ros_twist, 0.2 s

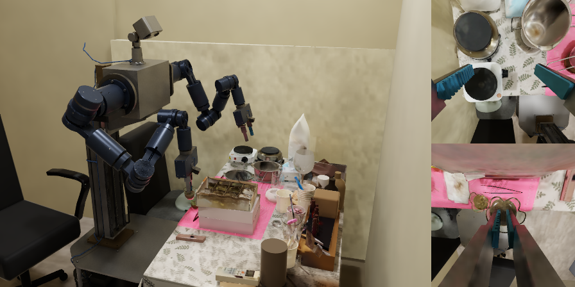R 311 -168 125, 6 2 -100, 10 -99 -1, 9. L 397 427 174, 30 0 -95, 0 -100 0, 91. Camera 959 -1611 900, -32 88 -34, 94 35 0

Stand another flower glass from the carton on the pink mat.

right_twist: {linear: {x: 0.002, y: 0.000, z: -0.204}, angular: {x: -0.02, y: -0.02, z: -0.03}}
right_gripper: {position: 0.050}
left_twist: {linear: {x: 0.000, y: 0.000, z: 0.000}, angular: {x: 0.00, y: 0.00, z: 0.00}}
left_gripper: {position: 0.091}
